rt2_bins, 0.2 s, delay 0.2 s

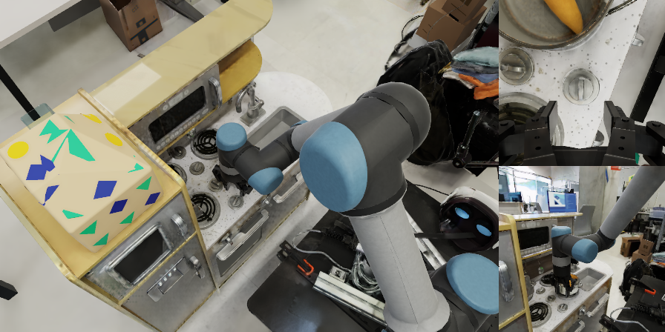R 597 91 167, 0 0 -100, -94 -33 0, 42. Camera 181 439 1226, 36 -36 -86, -71 -71 0

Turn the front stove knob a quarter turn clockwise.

0 128 128 121 128 128 128 130
